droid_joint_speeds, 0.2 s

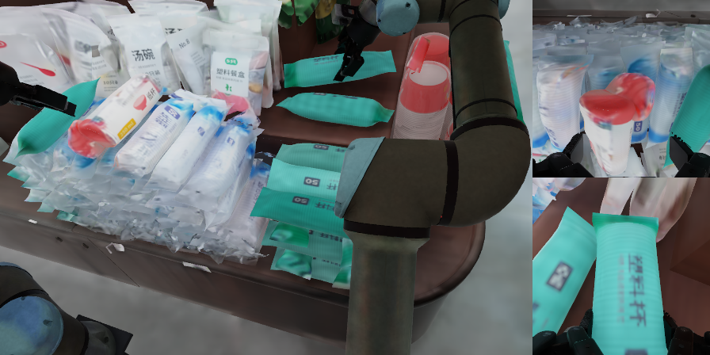R joints 97 -36 28 -87 -62 78, 811 -20 353, 0 49 -87, 94 31 18, 67. L joints 72 -128 112 -103 -81 -15, 370 454 537, 49 2 -87, -1 100 2, 88. Camera -18 -220 965, 55 33 -77, 33 -93 -17

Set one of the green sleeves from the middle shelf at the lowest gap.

[0.00, -0.13, 0.19, -0.07, 0.00, -0.71, 0.69, 0.00, 0.00, 0.00, 0.00, 0.00, 0.00, 0.00]
